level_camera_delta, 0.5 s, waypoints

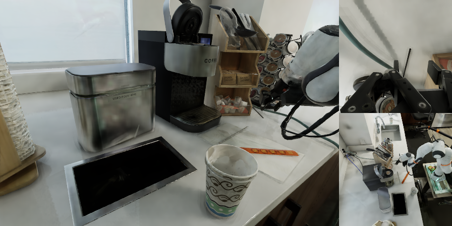R 428 263 668, 2 85 53, -100 0 3, 52. Camera 319, 2 41 91, 100 -5 0

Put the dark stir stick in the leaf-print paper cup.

R498506506499501500499
